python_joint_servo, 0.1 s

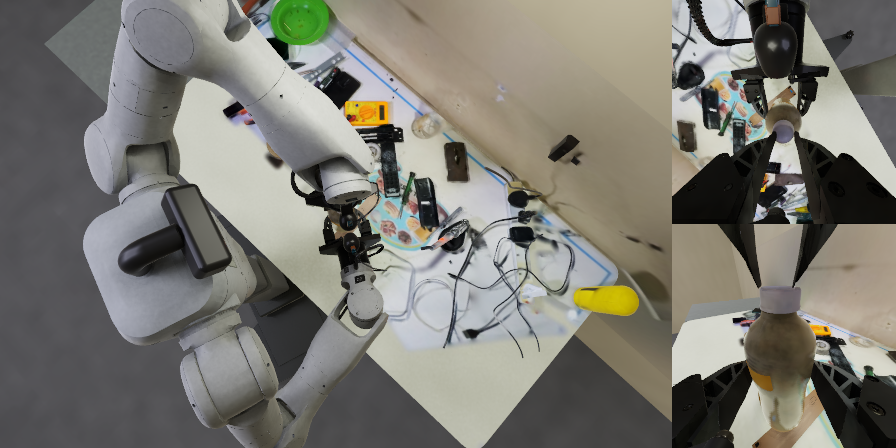R joints -103 -55 74 -116 11 13 51, 306 15 132, 23 91 -34, 97 -25 0, 58. L joints 128 84 -131 -115 -87 31 -34, 302 10 221, 0 0 -100, -96 27 0, 29. Camera 201 -157 1110, 8 15 -99, 89 -45 0
right.servo_j([-1.802, -0.964, 1.293, -2.029, 0.199, 0.233, 0.889])
right.gripper.move(0.058)
left.servo_j([2.226, 1.468, -2.293, -2.008, -1.525, 0.550, -0.600])
left.gripper.move(0.029)

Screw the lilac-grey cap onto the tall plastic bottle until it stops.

right.servo_j([-1.802, -0.965, 1.293, -2.025, 0.199, 0.228, 0.890])
right.gripper.move(0.018)
left.servo_j([2.221, 1.477, -2.285, -2.011, -1.344, 0.415, -0.680])
left.gripper.move(0.024)
